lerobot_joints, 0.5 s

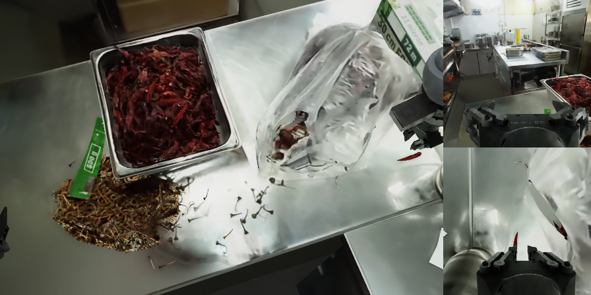R joints -102 -12 47 108 -1 -19 -70, 351 -490 83, 4 -17 -99, 100 8 2, 19. L joints 110 -61 -76 -135 -42 33 24, 418 333 247, 92 -27 -27, -29 -96 -2, 102. Camera 96 16 928, 40 -13 -91, -31 -95 0
{"right_j1.pos": -101.9, "right_j2.pos": -11.9, "right_j3.pos": 46.8, "right_j4.pos": 108.1, "right_j5.pos": -1.1, "right_j6.pos": -18.6, "right_j7.pos": -70.1, "right_grip.pos": 19, "left_j1.pos": 109.9, "left_j2.pos": -60.9, "left_j3.pos": -76.3, "left_j4.pos": -135.1, "left_j5.pos": -42.4, "left_j6.pos": 33.4, "left_j7.pos": 23.8, "left_grip.pos": 100}

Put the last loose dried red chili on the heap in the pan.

{"right_j1.pos": -104.9, "right_j2.pos": -12.0, "right_j3.pos": 46.4, "right_j4.pos": 105.4, "right_j5.pos": -0.4, "right_j6.pos": -18.8, "right_j7.pos": -67.7, "right_grip.pos": 19, "left_j1.pos": 109.9, "left_j2.pos": -60.9, "left_j3.pos": -76.3, "left_j4.pos": -135.1, "left_j5.pos": -42.4, "left_j6.pos": 33.4, "left_j7.pos": 23.8, "left_grip.pos": 100}
